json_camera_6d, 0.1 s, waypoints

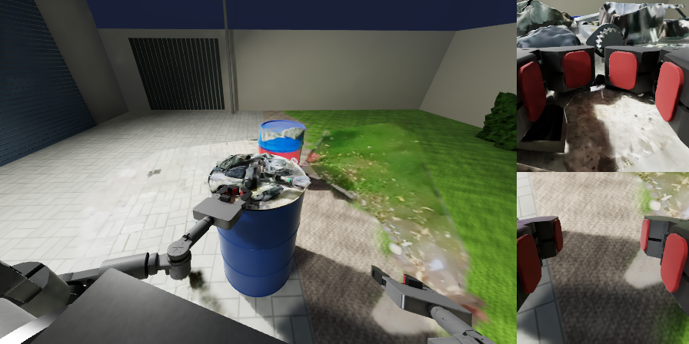R 592 463 787, 25 18 95, 95 16 -28, 106. L -86 91 935, 37 -34 87, 92 24 -30, 2. Base. Head 18 33. Camera 1470, 0 -84 -54
{"right": {"position": [0.592, 0.463, 0.787], "rotation": [0.200, -0.970, 0.136, 0.947, 0.156, -0.280], "gripper": 0.106}, "left": {"position": [-0.086, 0.091, 0.935], "rotation": [0.112, -0.909, -0.401, 0.923, 0.245, -0.297], "gripper": 0.002}, "base": [0.000, 0.000, 0.000], "head": [0.314, 0.574]}

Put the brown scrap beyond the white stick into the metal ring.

{"right": {"position": [0.591, 0.462, 0.787], "rotation": [0.202, -0.970, 0.134, 0.948, 0.158, -0.278], "gripper": 0.106}, "left": {"position": [-0.086, 0.091, 0.936], "rotation": [0.115, -0.908, -0.404, 0.922, 0.249, -0.296], "gripper": 0.000}, "base": [0.000, 0.000, 0.000], "head": [0.310, 0.571]}
